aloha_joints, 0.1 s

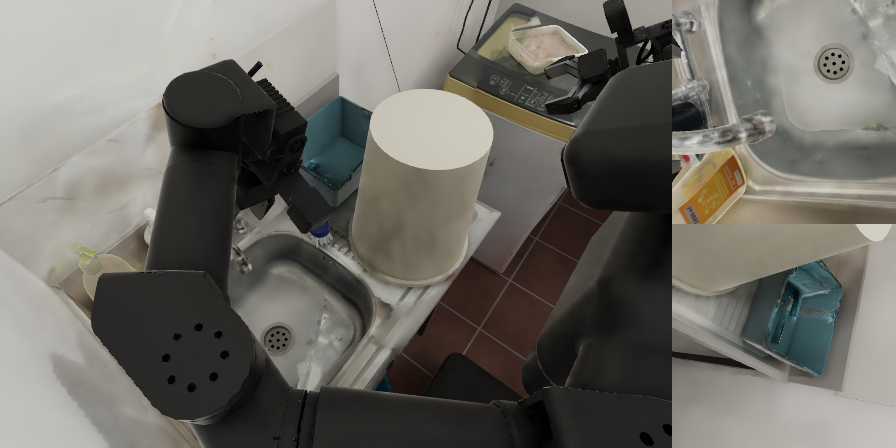R joints 31 -25 -71 -154 -15 74 76, 261 -431 421, 75 32 -58, 40 -92 2, 107. L joints -93 33 -85 -81 -14 -51 -100, 509 168 408, 25 27 -93, 8 95 29, 62. Camera 142 368 933, 37 -45 -81, -78 -63 -1
[-1.615, 0.573, -1.480, -1.409, -0.238, -0.894, -1.749, 0.58, 0.545, -0.438, -1.237, -2.687, -0.268, 1.296, 1.325, 1.00]

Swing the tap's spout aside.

[-1.659, 0.586, -1.543, -1.349, -0.248, -0.950, -1.686, 0.58, 0.545, -0.438, -1.237, -2.687, -0.268, 1.296, 1.325, 1.00]
